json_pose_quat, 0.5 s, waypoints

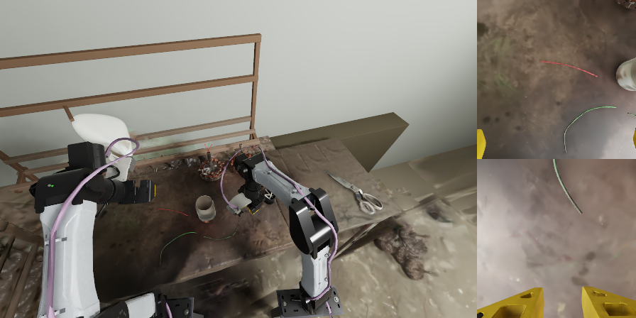R 312 -72 101, -13 8 -99, 78 63 -5, 23. L 281 295 308, 49 1 -87, 0 -100 -1, 94. Camera -44 -8 817, 65 -4 -76, -7 -100 0
{"right": {"position": [0.312, -0.072, 0.101], "rotation": [0.075, -0.432, -0.899, -0.010], "gripper": 0.023}, "left": {"position": [0.281, 0.295, 0.308], "rotation": [0.004, -0.968, -0.001, -0.252], "gripper": 0.094}}

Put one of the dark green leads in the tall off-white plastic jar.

{"right": {"position": [0.244, 0.002, 0.109], "rotation": [0.274, -0.396, -0.867, -0.126]}}
